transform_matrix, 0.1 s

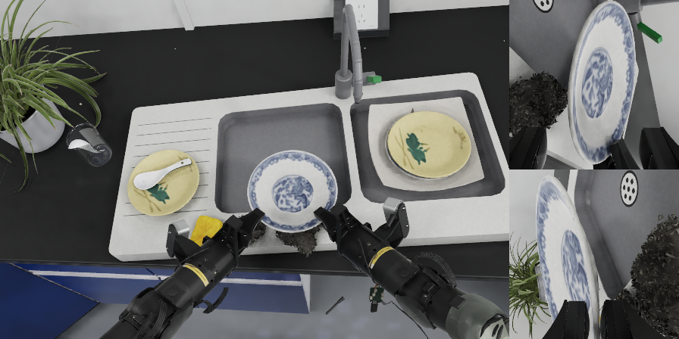R 307 0 151, 68 64 -37, -26 -27 -93, 5. L 272 125 189, 77 -47 -43, 29 -36 89, 50. Camera 19 -8 855, 48 17 -86, 7 -98 -16
right matrix: 0.690 -0.256 0.677 0.307 -0.724 -0.267 0.636 0.000 0.018 -0.929 -0.369 0.151; gripper: 0.005
left matrix: 0.574 0.285 0.767 0.272 0.807 -0.356 -0.472 0.125 0.139 0.890 -0.435 0.189; gripper: 0.050

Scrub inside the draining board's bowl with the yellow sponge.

right matrix: 0.689 -0.221 0.690 0.308 -0.725 -0.234 0.648 0.002 0.018 -0.947 -0.322 0.168; gripper: 0.000
left matrix: 0.664 0.260 0.701 0.268 0.642 -0.679 -0.356 0.158 0.384 0.686 -0.618 0.168; gripper: 0.057
